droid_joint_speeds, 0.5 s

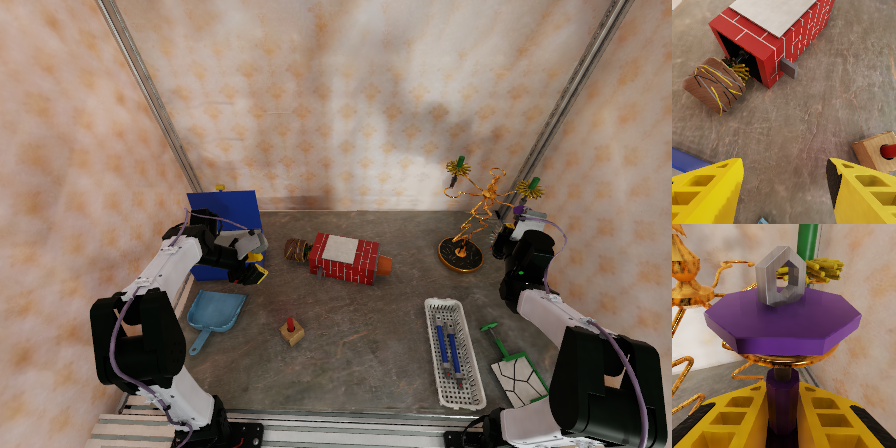R joints -12 87 48 31 9 0, 454 -428 250, 92 -36 -14, -36 -93 3, 16. L joints 13 98 78 -55 42 67, 373 256 170, 31 -63 -71, -90 -44 0, 54. Camera -86 24 823, 69 3 -72, 4 -100 -1

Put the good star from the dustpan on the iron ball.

[0.00, 0.00, 0.00, -0.01, 0.01, 0.00, 0.51, 0.00, 0.00, 0.00, 0.00, 0.00, 0.00, 0.42]
